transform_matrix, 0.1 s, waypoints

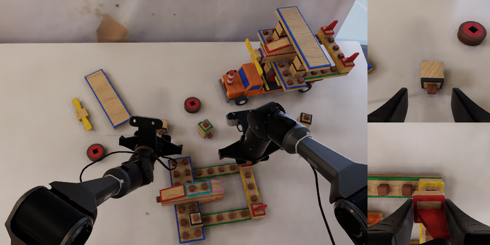R 319 -120 67, -2 1 -100, 16 -99 -2, 31. L 402 122 61, 76 -13 -64, -17 -98 0, 46. Camera 10 47 845, 48 0 -88, -1 -100 0
right matrix: 0.987 0.159 -0.017 0.319 0.159 -0.987 0.014 -0.120 -0.015 -0.017 -1.000 0.067; gripper: 0.031
left matrix: 0.630 -0.173 0.757 0.402 -0.114 -0.985 -0.130 0.122 0.768 -0.004 -0.640 0.061; gripper: 0.046

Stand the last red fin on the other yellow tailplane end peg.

right matrix: 0.988 0.157 -0.004 0.319 0.157 -0.987 0.020 -0.122 -0.001 -0.021 -1.000 0.065; gripper: 0.000
left matrix: 0.631 -0.173 0.756 0.412 -0.115 -0.985 -0.129 0.112 0.767 -0.006 -0.641 0.051
